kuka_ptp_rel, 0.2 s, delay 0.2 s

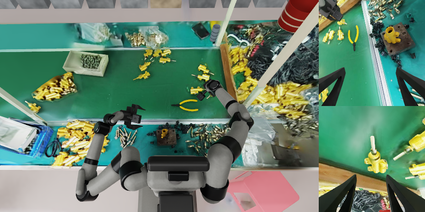R joints -54 31 -59 -60 -53 -5 -63, 588 -292 75, 25 -36 -90, 82 58 -1, 51. L joints 34 57 38 -144 16 -10 -78, 337 161 184, 18 -77 -62, -87 17 -46, 89. Camera -114 44 1196, 46 2 -89, 2 -100 -1

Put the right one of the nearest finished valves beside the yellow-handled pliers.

R: GRIP(51.1)
L: PTP_REL {A1 -4.96, A2 2.20, A3 -9.14, A4 3.55, A5 0.87, A6 1.11, A7 -1.26}
